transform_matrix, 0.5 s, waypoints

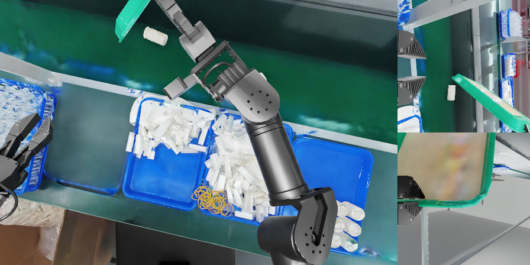R 760 -75 321, 78 61 10, -10 -4 99, 4. L 487 233 232, 80 -26 -55, -31 -95 0, 29. Camera 450 -203 871, 1 7 -100, -1 -100 -7
right matrix: -0.612 -0.098 0.785 0.760 0.790 -0.043 0.611 -0.075 -0.026 0.994 0.104 0.321; gripper: 0.004
left matrix: 0.519 -0.310 0.796 0.487 -0.172 -0.951 -0.258 0.233 0.837 -0.003 -0.547 0.232; gripper: 0.029

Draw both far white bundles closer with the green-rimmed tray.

right matrix: -0.612 -0.096 0.785 0.759 0.790 -0.048 0.611 -0.077 -0.021 0.994 0.106 0.295; gripper: 0.000
left matrix: 0.519 -0.311 0.796 0.487 -0.172 -0.951 -0.258 0.232 0.837 -0.003 -0.547 0.232; gripper: 0.030
